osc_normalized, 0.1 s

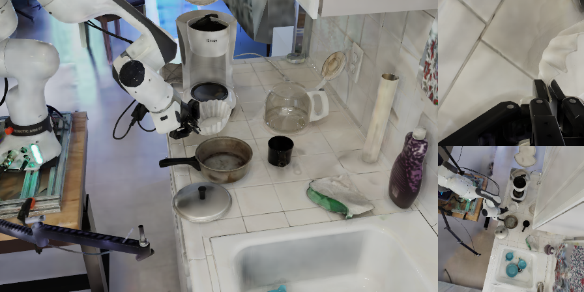R 495 -145 71, 48 38 -79, 61 50 61, 3. Camera 351 -1324 870, 14 80 -59, 98 -18 0

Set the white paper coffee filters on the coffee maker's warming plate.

[-0.003, -0.001, 0.034, -0.007, 0.002, 0.003, 1.00]
